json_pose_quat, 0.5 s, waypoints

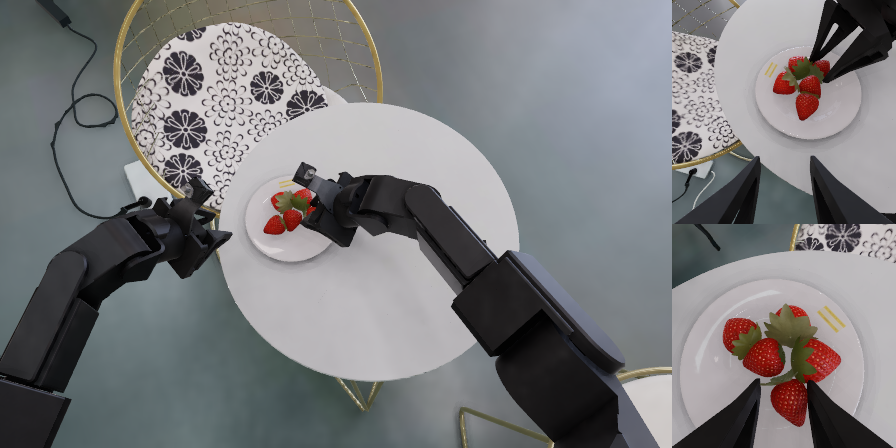R 571 24 29, 28 59 -75, 90 -43 -1, 36. L 529 169 88, 45 -57 -68, -79 -61 -1, 39. Camera 192 30 851, 40 -5 -91, -6 -100 3
{"right": {"position": [0.571, 0.024, 0.029], "rotation": [0.189, -0.794, -0.497, -0.295], "gripper": 0.036}, "left": {"position": [0.529, 0.169, 0.088], "rotation": [0.172, 0.823, -0.406, 0.358], "gripper": 0.039}}

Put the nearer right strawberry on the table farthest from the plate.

{"right": {"position": [0.572, 0.020, 0.028], "rotation": [0.183, -0.797, -0.495, -0.293], "gripper": 0.022}}
